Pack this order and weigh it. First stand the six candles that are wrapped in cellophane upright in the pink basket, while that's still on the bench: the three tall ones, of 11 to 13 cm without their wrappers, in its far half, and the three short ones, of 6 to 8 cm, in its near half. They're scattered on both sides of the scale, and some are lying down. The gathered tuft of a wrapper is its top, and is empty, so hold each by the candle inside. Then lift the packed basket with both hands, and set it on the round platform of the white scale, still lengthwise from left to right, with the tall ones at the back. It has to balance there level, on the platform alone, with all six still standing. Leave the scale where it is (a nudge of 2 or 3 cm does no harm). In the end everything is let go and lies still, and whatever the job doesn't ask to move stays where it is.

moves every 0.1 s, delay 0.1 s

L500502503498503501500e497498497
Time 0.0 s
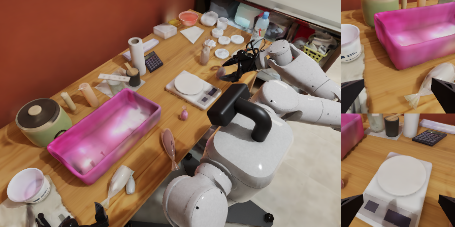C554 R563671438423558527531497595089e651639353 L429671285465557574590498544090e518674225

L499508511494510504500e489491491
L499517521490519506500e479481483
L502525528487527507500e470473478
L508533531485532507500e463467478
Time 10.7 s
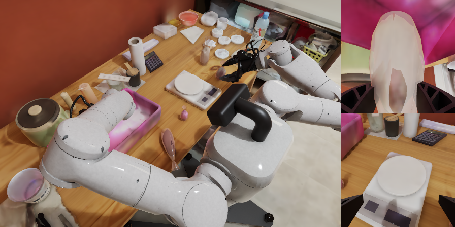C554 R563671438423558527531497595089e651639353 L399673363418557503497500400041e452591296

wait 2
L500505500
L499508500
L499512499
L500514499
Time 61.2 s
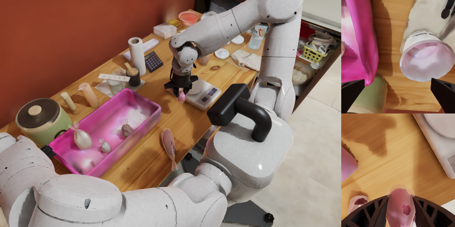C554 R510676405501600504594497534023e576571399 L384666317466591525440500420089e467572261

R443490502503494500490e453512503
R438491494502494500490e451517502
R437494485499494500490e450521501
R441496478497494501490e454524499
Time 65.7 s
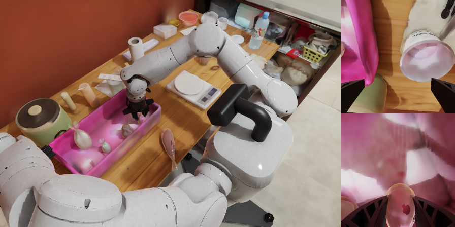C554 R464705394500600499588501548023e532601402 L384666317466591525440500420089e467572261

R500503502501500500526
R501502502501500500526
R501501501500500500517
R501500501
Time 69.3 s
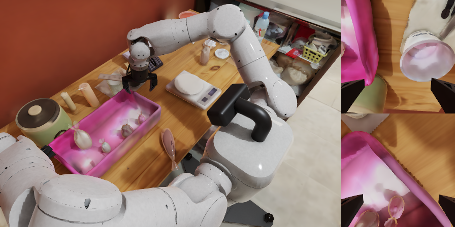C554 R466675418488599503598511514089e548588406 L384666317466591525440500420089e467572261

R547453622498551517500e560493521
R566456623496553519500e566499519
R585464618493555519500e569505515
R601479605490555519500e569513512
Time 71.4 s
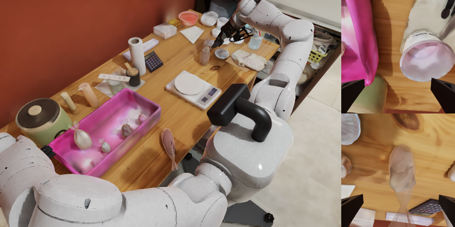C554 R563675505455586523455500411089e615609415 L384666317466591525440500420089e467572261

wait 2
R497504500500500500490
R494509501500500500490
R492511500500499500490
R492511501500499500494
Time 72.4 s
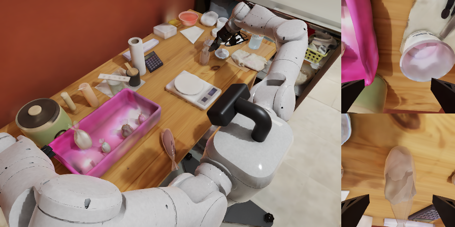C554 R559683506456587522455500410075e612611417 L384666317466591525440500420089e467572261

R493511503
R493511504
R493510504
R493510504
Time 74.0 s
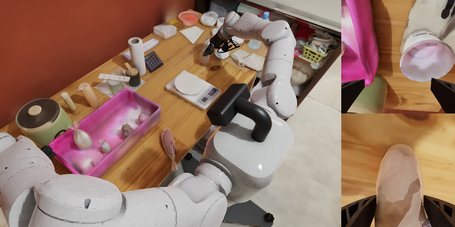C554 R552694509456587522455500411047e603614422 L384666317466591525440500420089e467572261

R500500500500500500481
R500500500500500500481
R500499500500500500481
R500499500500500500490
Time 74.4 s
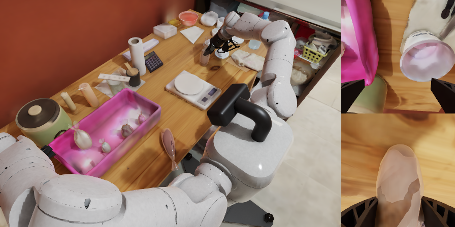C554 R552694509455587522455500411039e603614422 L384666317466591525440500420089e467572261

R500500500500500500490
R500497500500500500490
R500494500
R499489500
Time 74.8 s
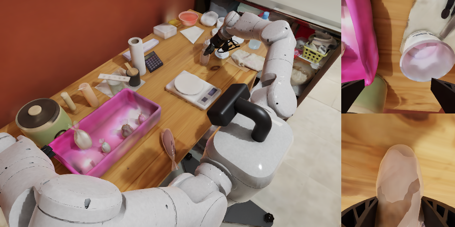C554 R552694509456587522455500411039e603614422 L384666317466591525440500420089e467572261

R500486500
R500485500
R500486500
R499486500
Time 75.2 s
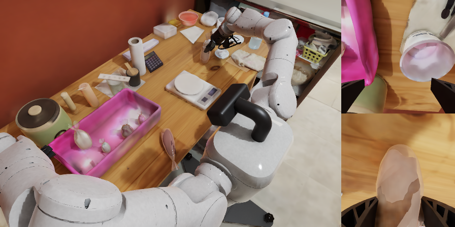C554 R552688509456587522455500411039e604612421 L384666317466591525440500420089e467572261

R499485500
R499484500
R499485500
R499485500
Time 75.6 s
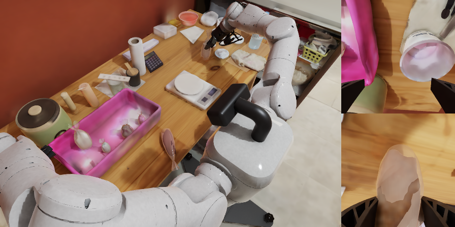C554 R553683509455587522455500411039e605610420 L384666317466591525440500420089e467572261

R499485500
R498484501
R499484501
R500484501
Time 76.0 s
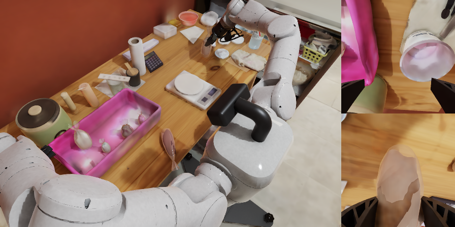C554 R552677509455587522455500411039e605608419 L384666317466591525440500420089e467572261

R500484501
R500484501
R500484501
R500490501
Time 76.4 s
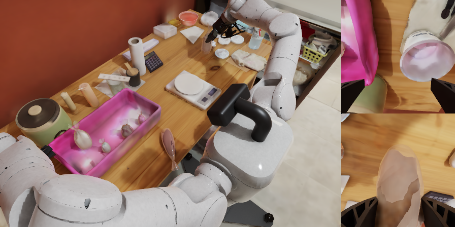C554 R552671509455587522455500411039e605606419 L384666317466591525440500420089e467572261

R500495502
R500498501
hold
hold
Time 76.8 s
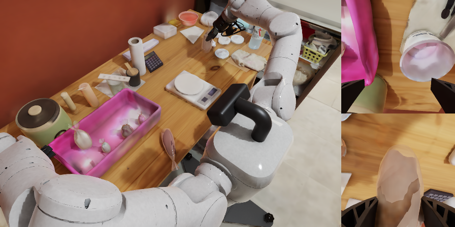C554 R552669509455587522455500411039e604604419 L384666317466591525440500420089e467572261

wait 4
R484494497501498501490e496497500
R440477484502493503490e484487501
R384460458502485505490e467476500
R346454422501477505490e452469498
R402474441501484502490e468481498
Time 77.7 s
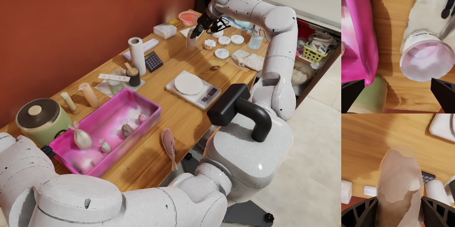C554 R520659498449584518467500406039e596599419 L384666317466591525440500420089e467572261

R406484419499482500490e465483495
R388492377496477497490e451481491
R415492399497479498490e462485492
R445503406498483496490e468490491
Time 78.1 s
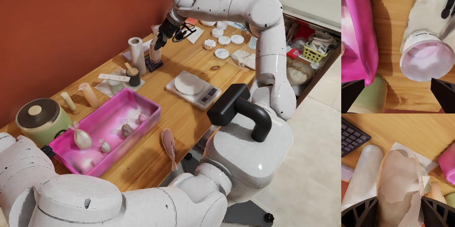C554 R477652460447585500495497400039e578590417 L384666317466591525440500420089e467572261

R453510398497484494490e467491490
R460507400497482495490e470492490
R488504463499493498490e489498496
R498501494
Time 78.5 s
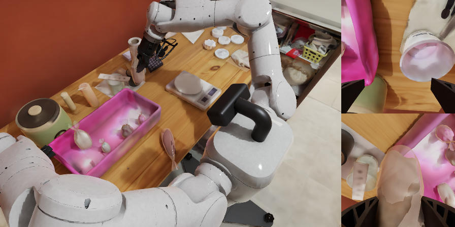C554 R460654427454588488514494401039e567587413 L384666317466591525440500420089e467572261

hold
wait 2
R492499498501501501490e495500499
R474496489503501501490e480499494
R452494472505500502490e461499486
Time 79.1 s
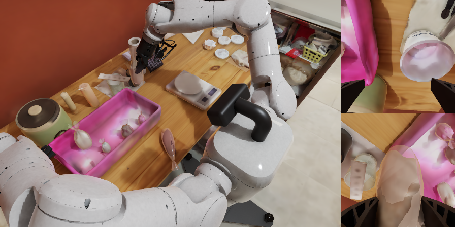C554 R457655426453588489513495401039e564587412 L384666317466591525440500420089e467572261

R435494453505500503490e448502479
R431500435504499502490e441507472
R435505422502497502490e442512468
R447509420500497501490e449515467
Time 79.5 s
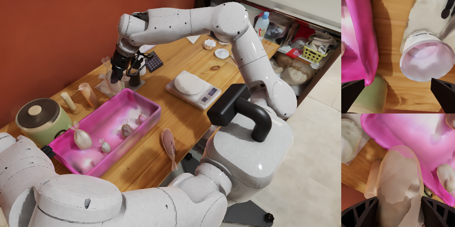C554 R432654406450587495512501401039e545589404 L384666317466591525440500420089e467572261

R462510430499498500490e461514471
R479507453498498499490e476510480
R492502481e490504492
R497499499
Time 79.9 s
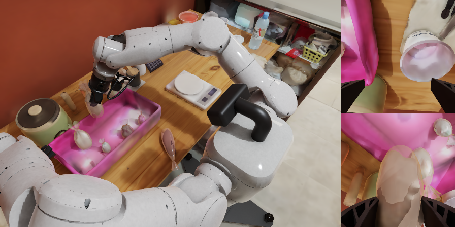C554 R418657383451587492515500401039e530593395 L384666317466591525440500420089e467572261

R499498501
hold
hold
R500505499
R500511499
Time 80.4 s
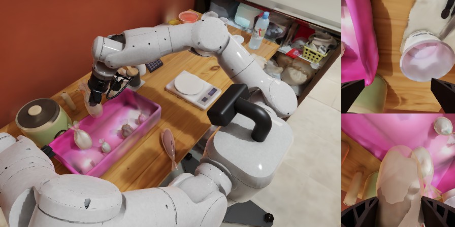C554 R418657383451587492515500401039e530594394 L384666317466591525440500420089e467572261

R501516499
R501514501e499496495
R501514502e499494493
R501513503
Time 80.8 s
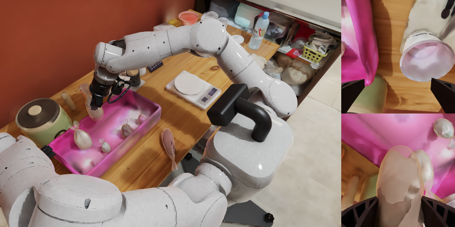C554 R418663383451586491515499401039e529594394 L384666317466591525440500420089e467572261

R501515501
R501515500
R501516500
R501516500e497500496
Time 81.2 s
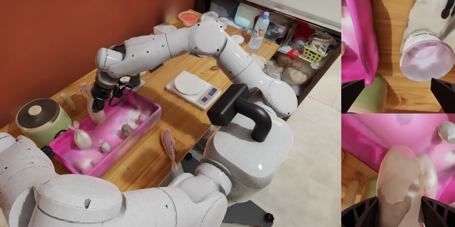C554 R418668383451587492515499401039e528595393 L384666317466591525440500420089e467572261

R501517501e497499495
R502515501
R501514501
R501516500
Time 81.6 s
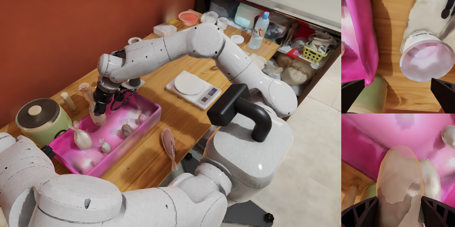C554 R418674383450587492515500401039e527596392 L384666317466591525440500420089e467572261

R501516500
R501516500
R501516500
R501516500
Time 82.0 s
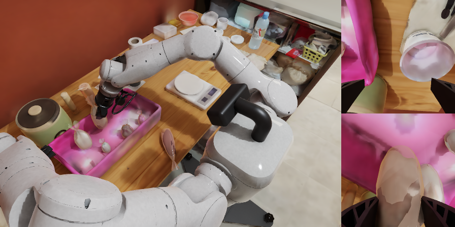C554 R418680383451587492515499401039e526599393 L384666317466591525440500420089e467572261

R501516500
R501516500
R501516501
R501515501
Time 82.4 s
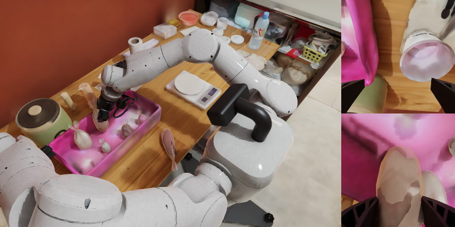C554 R418686383451587492515499401039e525601393 L384666317466591525440500420089e467572261

R501513501
R500510501
R500508501
R500506501
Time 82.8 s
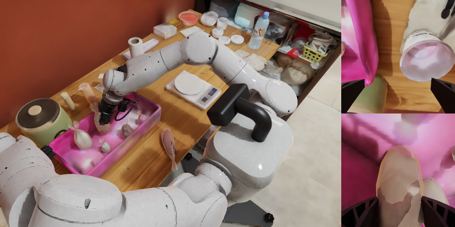C554 R418691383451587492515499401039e524604394 L384666317466591525440500420089e467572261

R500504502
R500503502
R500502501501500500526
R499501501501500500526
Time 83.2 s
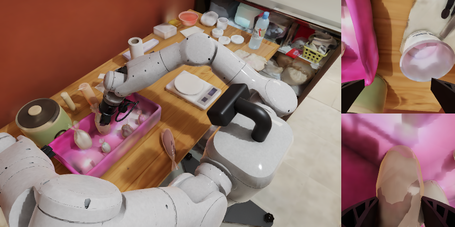C554 R418692383451587492515499401043e524605394 L384666317466591525440500420089e467572261

R500500501500500500516
hold
R501501501
R501501501
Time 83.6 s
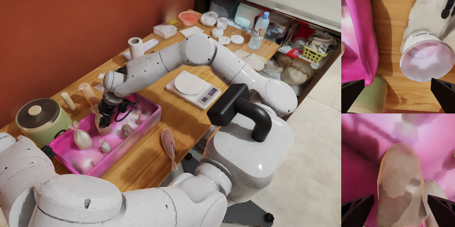C554 R418692383451587492515500401063e524604394 L384666317466591525440500420089e467572261

hold
R503495501
R505490501
R503488502
R503487500
R504485499
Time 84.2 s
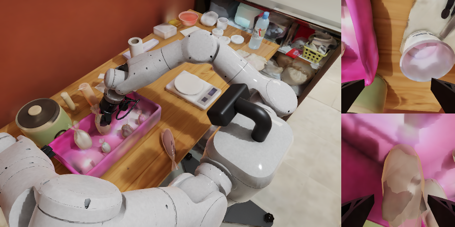C554 R419689384451587493515500401063e525602394 L384666317466591525440500420089e467572261

R504484499
R503484499500500501526
R502484499500500501526
R502485499500500500514
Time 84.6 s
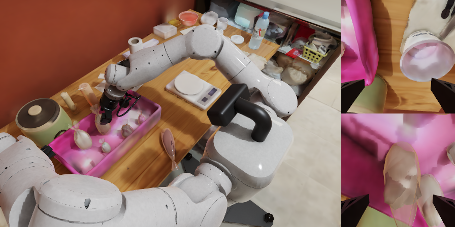C554 R421683384451587493515500401081e528598395 L384666317466591525440500420089e467572261

R501485499
R500483498
R500483498
R499483499
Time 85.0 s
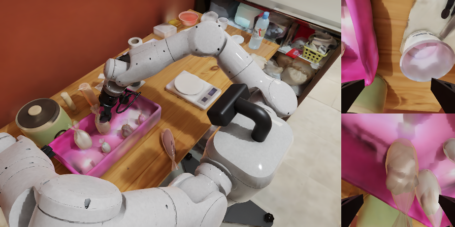C554 R422678384451587493515501401089e529595395 L384666317466591525440500420089e467572261

R499484498
R499483499
R499483499
R499482499
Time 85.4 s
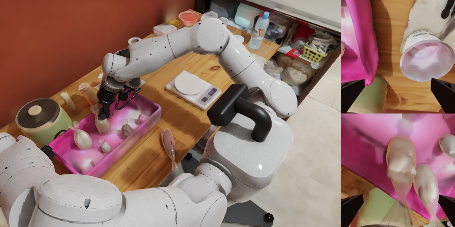C554 R422672384451587493515501401089e530592394 L384666317466591525440500420089e467572261

R498482499e502489492
R498482499e502489491
R499484501
R499485500
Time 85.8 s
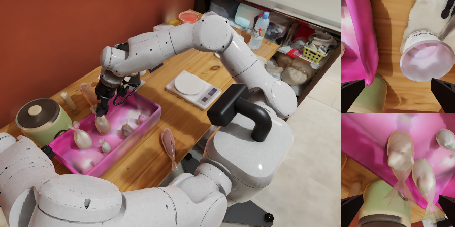C554 R422666384451587492515500401089e531589392 L384666317466591525440500420089e467572261

R499490499
R498496498
R499499497
R499499497
